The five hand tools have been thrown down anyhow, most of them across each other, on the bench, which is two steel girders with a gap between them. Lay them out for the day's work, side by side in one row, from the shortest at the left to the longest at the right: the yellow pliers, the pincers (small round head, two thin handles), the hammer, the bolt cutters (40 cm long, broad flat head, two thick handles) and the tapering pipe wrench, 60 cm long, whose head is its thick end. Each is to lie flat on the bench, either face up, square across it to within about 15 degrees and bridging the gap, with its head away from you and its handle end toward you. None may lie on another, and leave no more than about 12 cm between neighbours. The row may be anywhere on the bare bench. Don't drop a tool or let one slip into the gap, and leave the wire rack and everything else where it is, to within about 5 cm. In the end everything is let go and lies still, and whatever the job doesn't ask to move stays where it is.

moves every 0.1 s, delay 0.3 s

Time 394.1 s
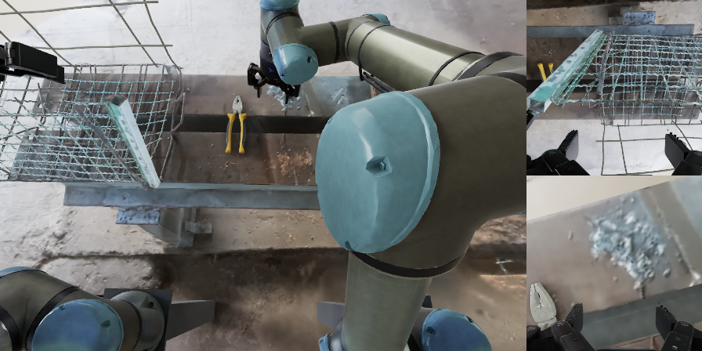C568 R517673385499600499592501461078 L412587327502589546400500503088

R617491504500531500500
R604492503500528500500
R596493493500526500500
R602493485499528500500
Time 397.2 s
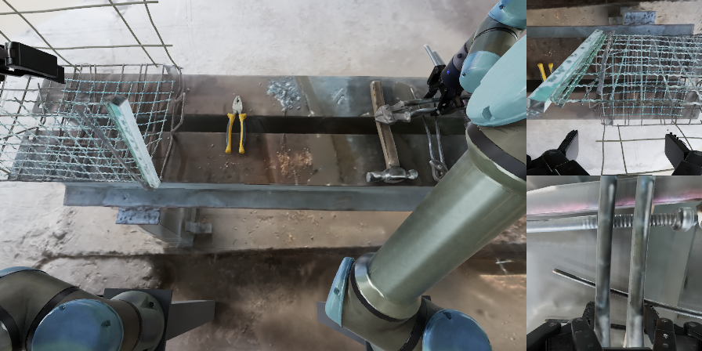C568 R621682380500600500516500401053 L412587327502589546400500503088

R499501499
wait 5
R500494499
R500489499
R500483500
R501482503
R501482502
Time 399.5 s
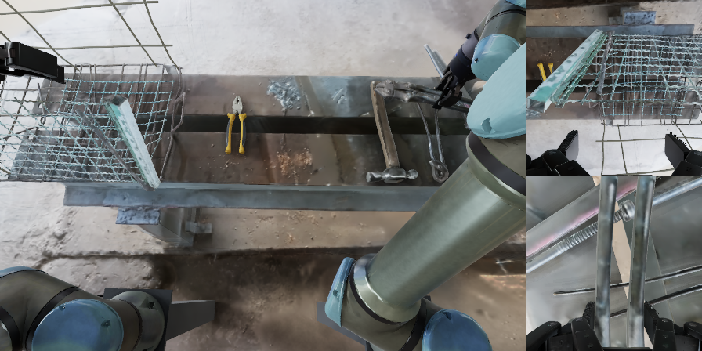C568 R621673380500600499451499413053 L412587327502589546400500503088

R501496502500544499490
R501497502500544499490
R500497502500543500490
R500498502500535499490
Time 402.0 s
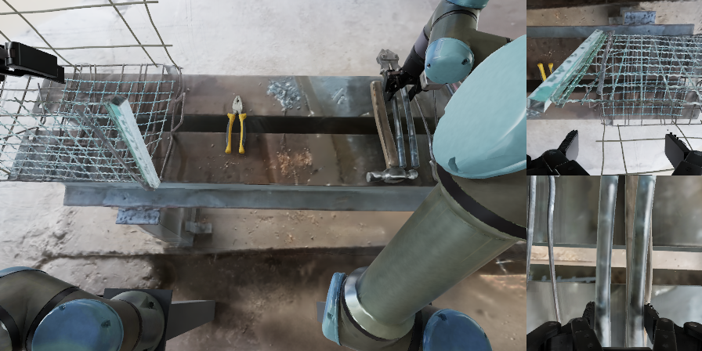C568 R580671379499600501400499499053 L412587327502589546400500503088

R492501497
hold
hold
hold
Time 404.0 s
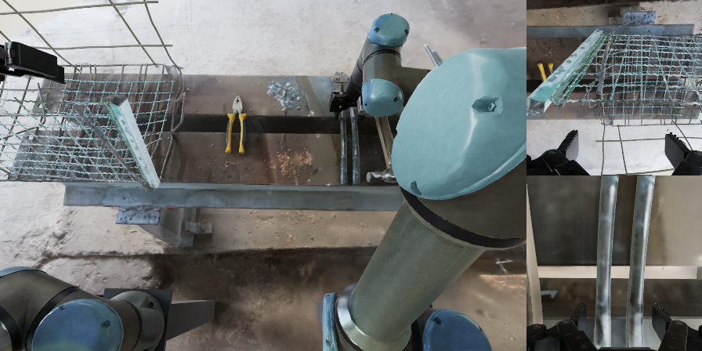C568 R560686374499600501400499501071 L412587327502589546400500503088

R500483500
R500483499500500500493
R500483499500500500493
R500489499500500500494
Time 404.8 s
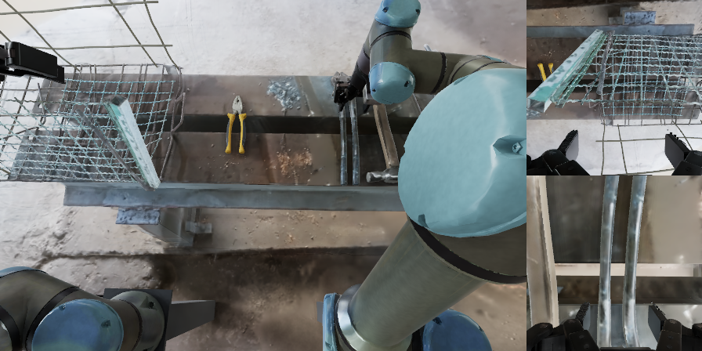C568 R560676373499600501400499501064 L412587327502589546400500503088

hold
R510496491
R535489467
R560483436499498499500
R569483415
R557488415499497499500
R536495437
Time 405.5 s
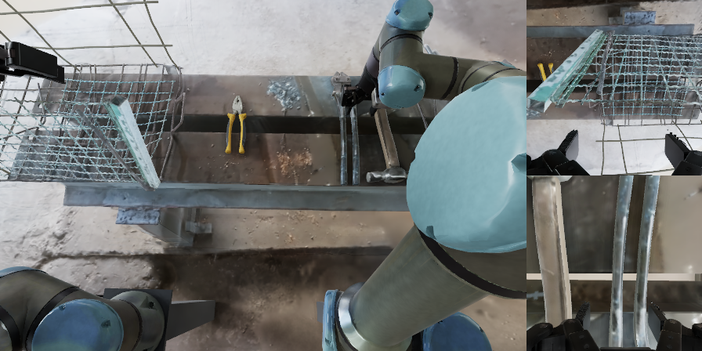C568 R574672359499600500400499500064 L412587327502589546400500503088

R515499470
R503501492
hold
hold
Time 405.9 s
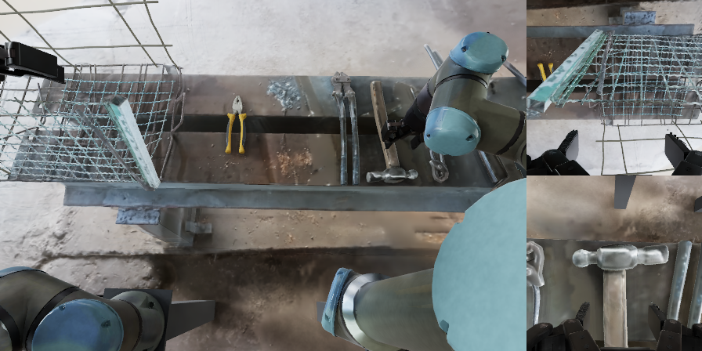C568 R587669339500600500400500498064 L412587327502589546400500503088

hold
R500513500
R501538501
R501560499
R501555497
R500530497
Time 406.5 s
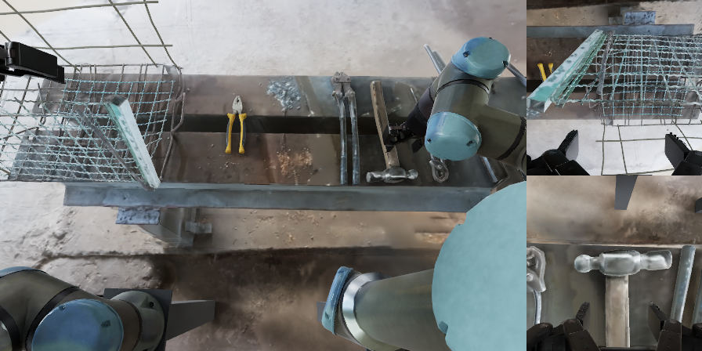C568 R587677339500600500400500498064 L412587327502589546400500503088

R501508499
hold
hold
hold
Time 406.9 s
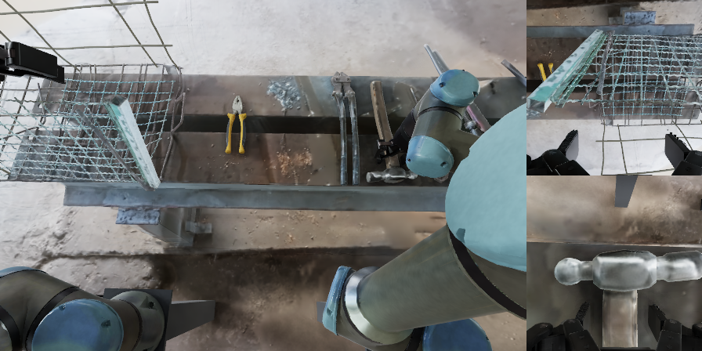C568 R587688339500600500400500498064 L412587327502589546400500503088

R500500500500500500460
R500500500500500500460
R500500500500500500460
R500500500500500500460
R500500500500500500464
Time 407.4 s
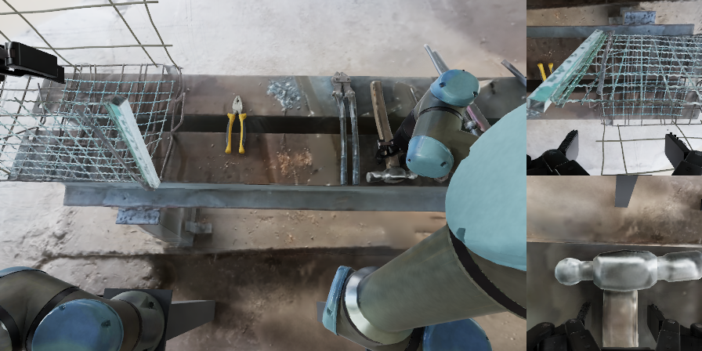C568 R587688339500600500400500498040 L412587327502589546400500503088

R500500500500500500464
R500494500500500500464
R500488500
R500482501
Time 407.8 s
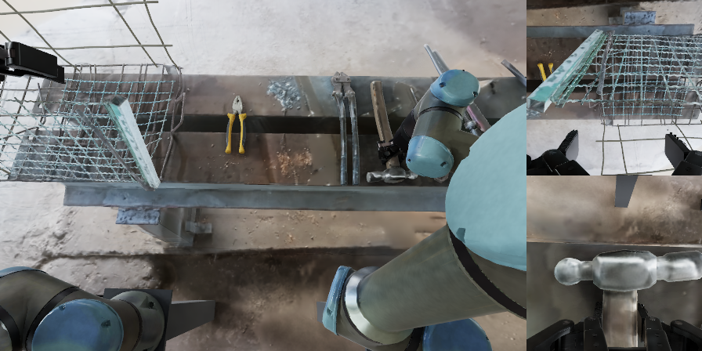C568 R587688339500600500400500498035 L412587327502589546400500503088

R501482502
R501485502
R501485502
R501484502
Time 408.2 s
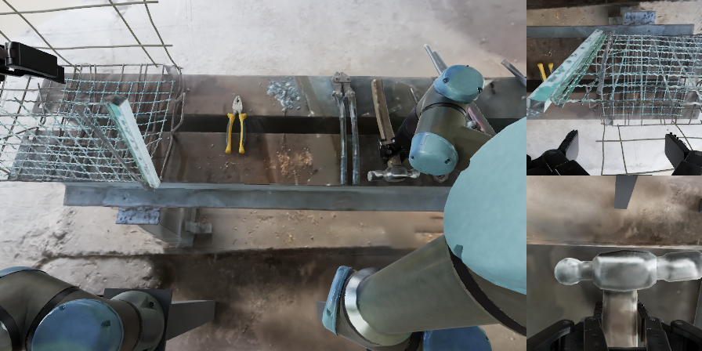C568 R587684338500600499400500498035 L412587327502589546400500503088

R501482502
R500482501
R500485501
R501491501501512500490
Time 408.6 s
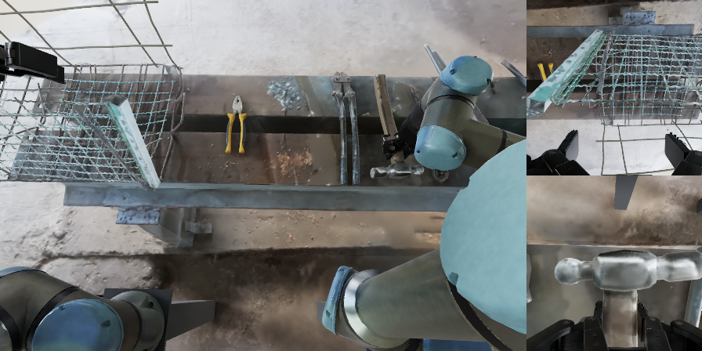C568 R587678338500600499400500498035 L412587327502589546400500503088

R501496502501523500490
R501498502501543500490
R500499501500554499490
R500499501500563499490
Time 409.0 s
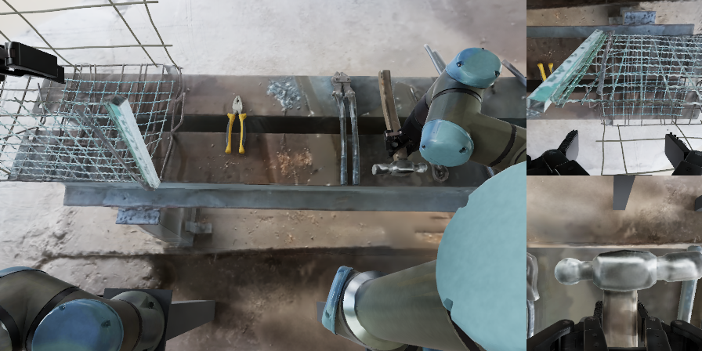C568 R587675338500600500401500517035 L412587327502589546400500503088

R500499501500563499490
R500499501501562500490
R500499502501562500490
R499499502500562500490
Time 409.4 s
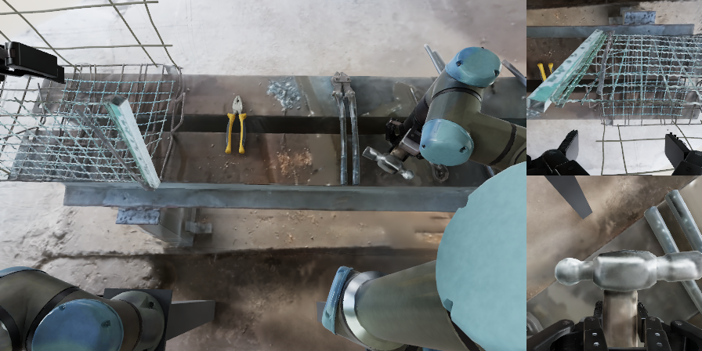C568 R587675338500600500441500581035 L412587327502589546400500503088

R500499501500563500490
R500499501500563500490
R500499501501563500490
R500499501501562500490
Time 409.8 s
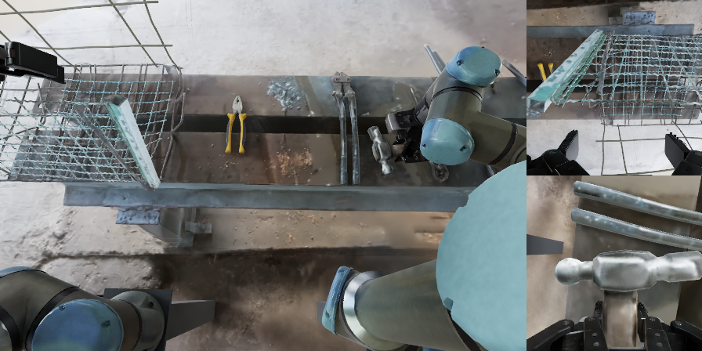C568 R587675339500600499507501600035 L412587327502589546400500503088

R500499501500562500490
R500499501500551500490
R500499501500540500490
R500499501501520499490
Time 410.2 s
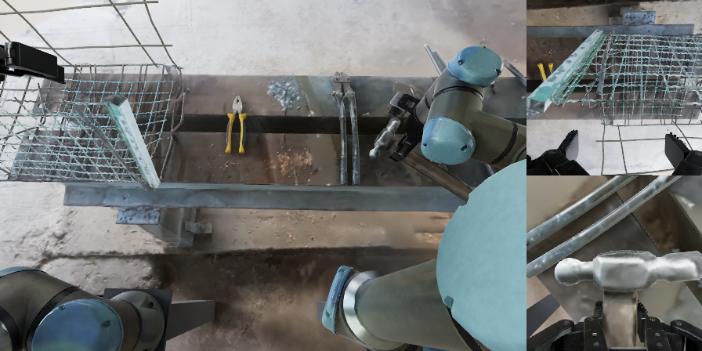C568 R587675338500600499582501558035 L412587327502589546400500503088

R500499501500508500490
hold
hold
hold
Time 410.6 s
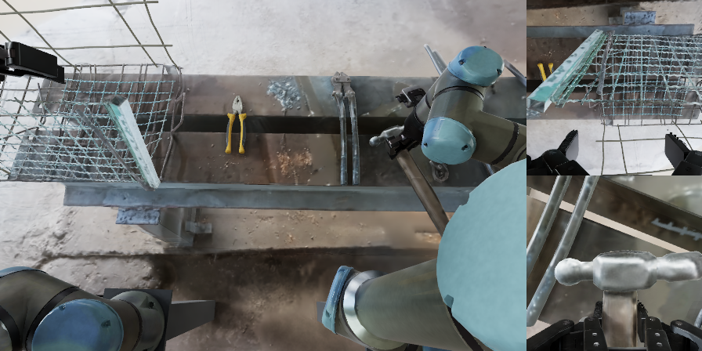C568 R587675338500600500594500534035 L412587327502589546400500503088

hold
R499499506501501500490
R493496518501503500490
R483493536500506500490
R470491553500508500490
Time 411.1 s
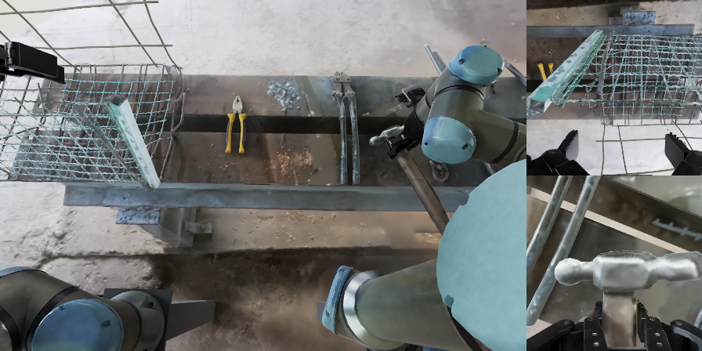C568 R587675340500600500594500534035 L412587327502589546400500503088

R458491566500510500490
R444492572500511500490
R432494574500512500490
R421497570500513500490
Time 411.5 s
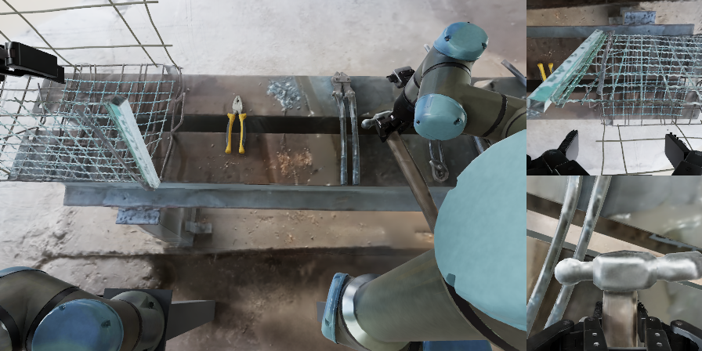C568 R576671359500600500597500524035 L412587327502589546400500503088

R417500562500512500490
R416502552500511500490
R424504539500509500490
R438504527500508500490
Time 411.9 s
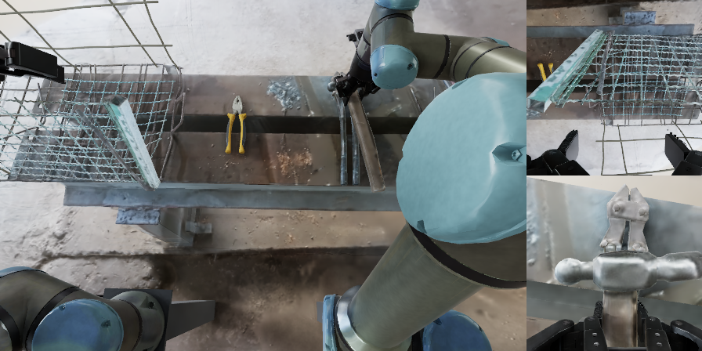C568 R547670384500600500600500508035 L412587327502589546400500503088

R460503515500505500490
R481502506
R495500501
hold
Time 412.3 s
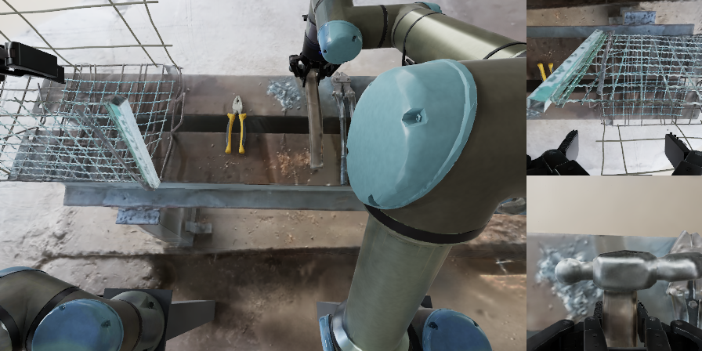C568 R528671393500600501600500500035 L412587327502589546400500503088

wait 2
R499517501
R499548500
R500561499
R500540497
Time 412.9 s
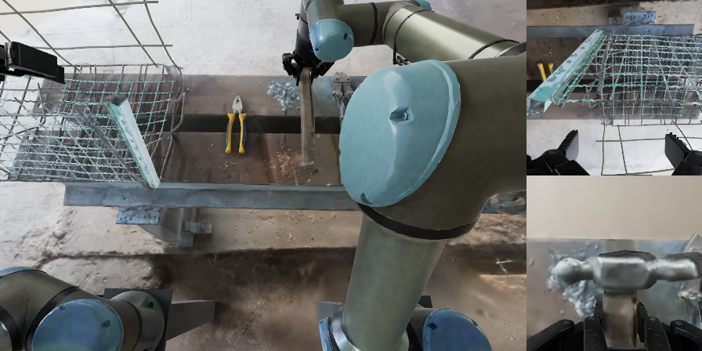C568 R527675394500600501600500499035 L412587327502589546400500503088

R500512499
hold
hold
hold
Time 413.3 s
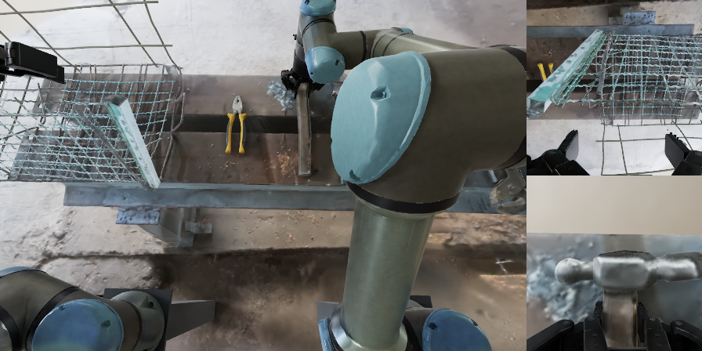C568 R527687394500600501600500499035 L412587327502589546400500503088

R500501499499500500540
R500501499499500500540
R500495500500500500540
R500489500500500500540
R500484500500500500529
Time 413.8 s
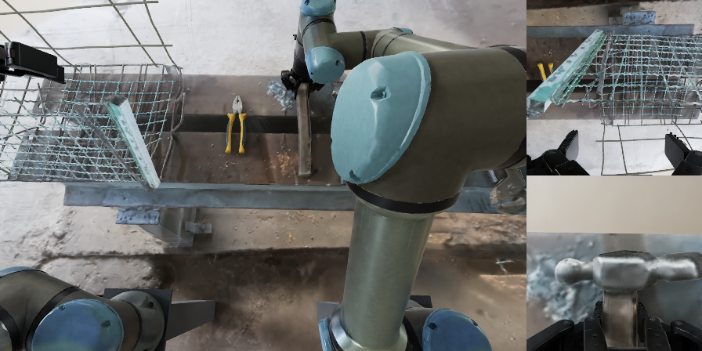C568 R527687394500600500600500499045 L412587327502589546400500503088

R500482500500500500515
R500482500
R500482501
R500482501
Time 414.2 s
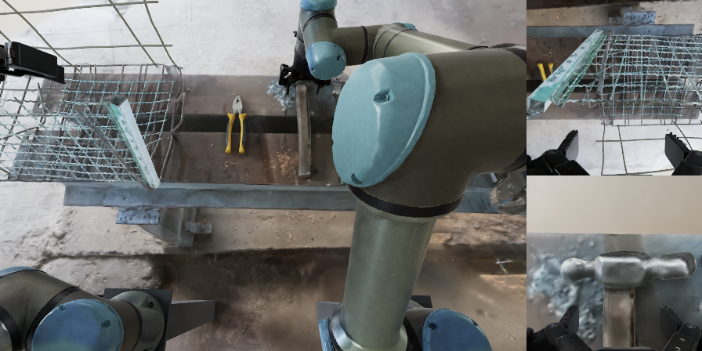C568 R527682394500600500600500499087 L412587327502589546400500503088

R500482501
R500487500
R500494500
hold
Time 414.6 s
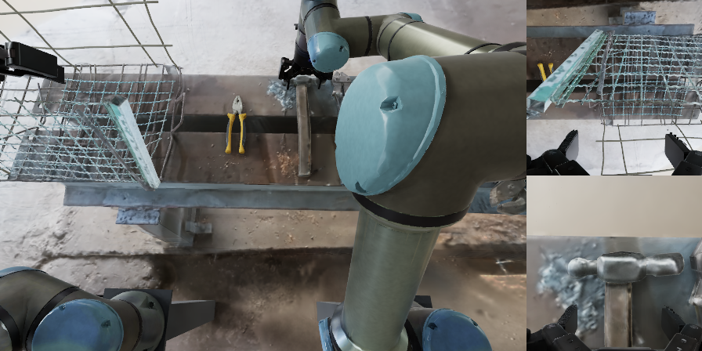C568 R527677394500600500600500499087 L412587327502589546400500503088

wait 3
R507498501
R526498503499499500500
R555497506
R583497505499497501500
R606495501499497501500
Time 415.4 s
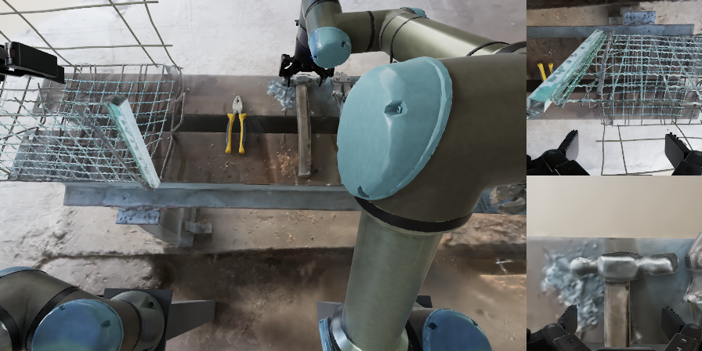C568 R529675394500600500600500500087 L412587327502589546400500503088

R623495493499496501500
R635495483499496501500
R640495471499495501500
R639494459499495501500
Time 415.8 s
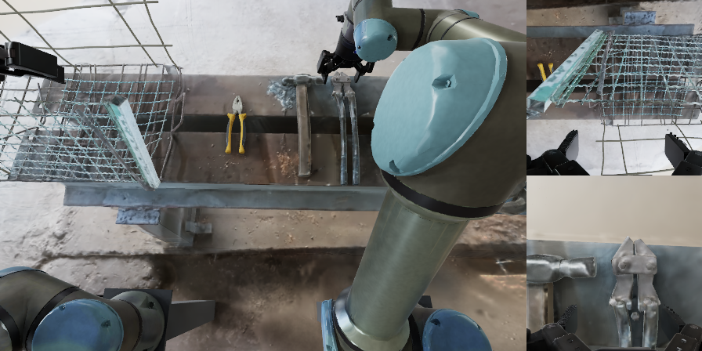C568 R571674394499600499600501504087 L412587327502589546400500503088

R632495448499496502500
R621496440499496502500
R607496437500496502500
R590496438500496502500
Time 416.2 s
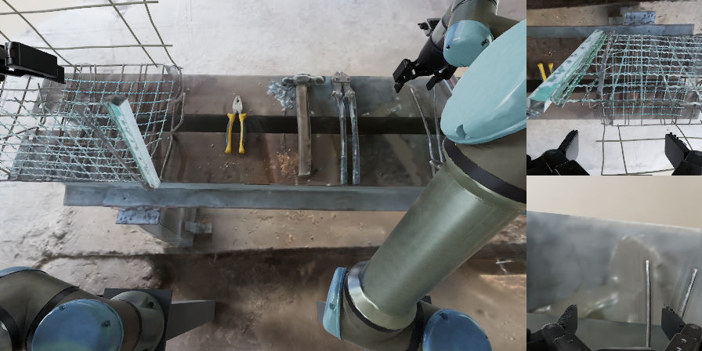C568 R615672382498600498600502510087 L412587327502589546400500503088

R571497444500497502500
R551498456
R530500471
R513500487
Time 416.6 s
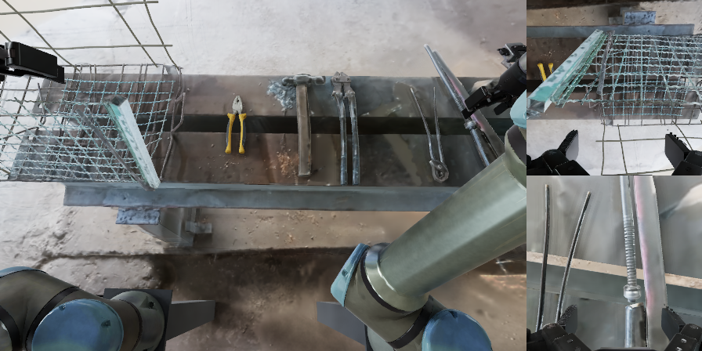C568 R653670358495600497599505515087 L412587327502589546400500503088

R503500496
R500500500
hold
hold
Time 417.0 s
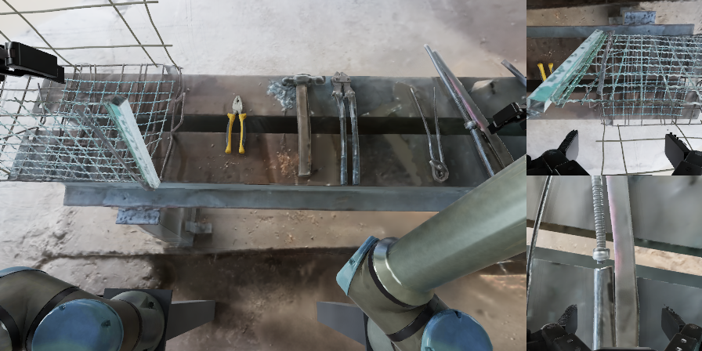C568 R658670353495600497599505515087 L412587327502589546400500503088

R500513500501499499500
R499539500502499497500
R495563498502498496500
R493558497502499496500
R495532498
R498509500
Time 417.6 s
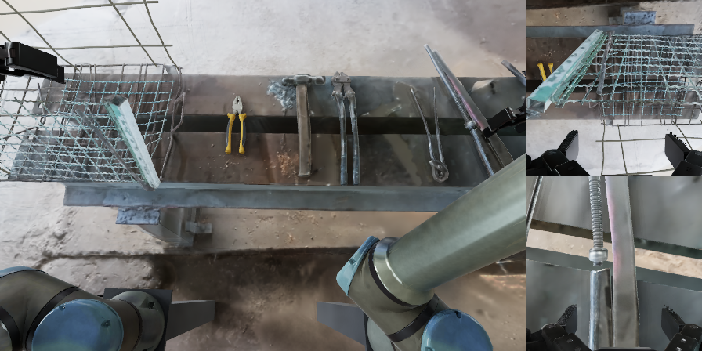C568 R658681353498600499599502516087 L412587327502589546400500503088

hold
hold
hold
hold
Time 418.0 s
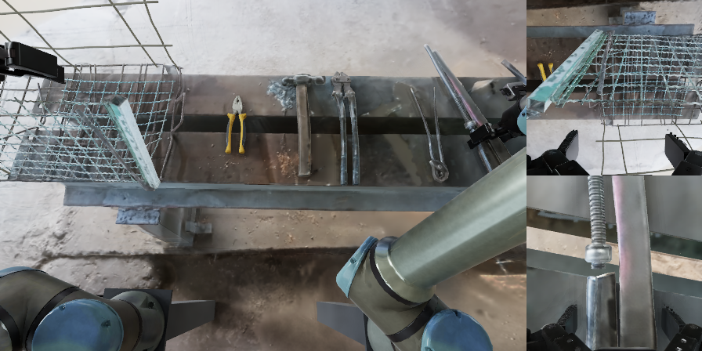C568 R657689353500600500599500516087 L412587327502589546400500503088

R499501500499500500460
R500501500499500500460
R500500500500500500460
R500500500500500500460
R500500500500500500460
R500500499500500500460
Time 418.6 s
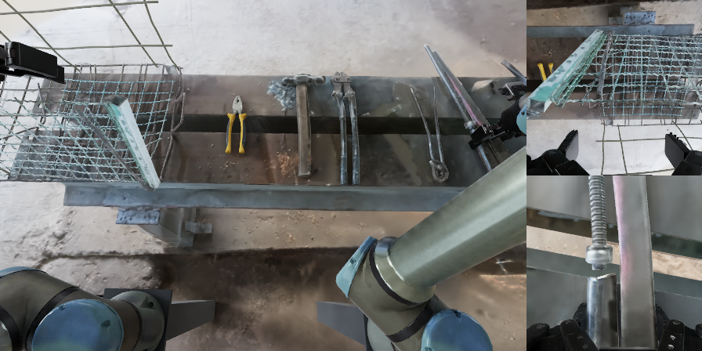C568 R657689353500600500599500516067 L412587327502589546400500503088

hold
hold
hold
hold
